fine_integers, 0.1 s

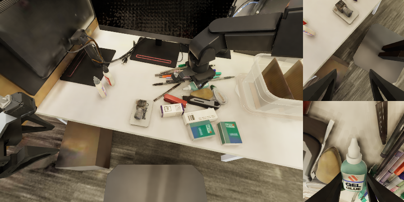R 560 -163 20, -3 -21 -98, 94 32 -10, 40. L 292 243 171, 24 -43 -87, -87 -50 0, 56. Base. Camera 219 26 461, 50 0 -87, 0 -100 0
55953,-16318,2047,17544,24742,-2885,4014,29193,24299,17054,24337,-14132,6367,5630,0,0,0

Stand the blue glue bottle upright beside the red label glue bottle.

55269,-16138,2784,17724,24978,-3296,0,29190,24296,17039,24329,-14139,6358,5720,0,0,4
